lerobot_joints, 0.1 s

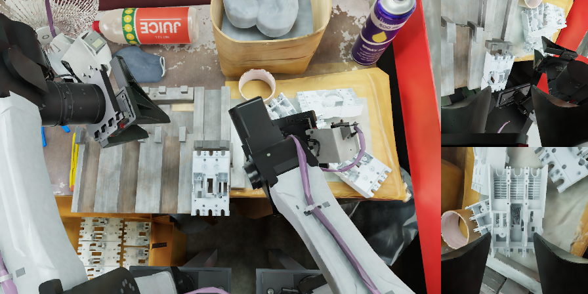R joints 24 85 53 -43 40 99, 309 -93 92, 45 -51 -74, -89 -27 -35, 58. L joints 23 97 98 -86 37 1, 297 158 240, 30 -53 -79, 25 -76 60, 57. Camera 144 8 706, 23 7 -97, 1 -100 -7
{"right_j1.pos": 23.7, "right_j2.pos": 84.9, "right_j3.pos": 53.0, "right_j4.pos": -42.8, "right_j5.pos": 40.1, "right_j6.pos": 98.6, "right_grip.pos": 67, "left_j1.pos": 23.4, "left_j2.pos": 97.2, "left_j3.pos": 98.2, "left_j4.pos": -86.1, "left_j5.pos": 37.4, "left_j6.pos": 1.3, "left_grip.pos": 65}

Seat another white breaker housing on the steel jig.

{"right_j1.pos": 23.0, "right_j2.pos": 84.9, "right_j3.pos": 51.9, "right_j4.pos": -42.1, "right_j5.pos": 40.1, "right_j6.pos": 97.6, "right_grip.pos": 66, "left_j1.pos": 23.4, "left_j2.pos": 97.2, "left_j3.pos": 98.2, "left_j4.pos": -86.1, "left_j5.pos": 37.4, "left_j6.pos": 1.3, "left_grip.pos": 64}
